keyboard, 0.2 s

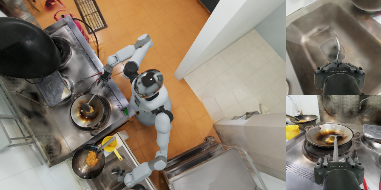R -430 1436 364, -52 50 -69, -81 -1 59, 50. L -237 1646 -500, -43 90 -9, -1 10 100, 3. Camera 1754, 0 98 19, 100 0 0

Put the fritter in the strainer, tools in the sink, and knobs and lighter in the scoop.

L> d3 f37 w2 k2 e2 l4 x3
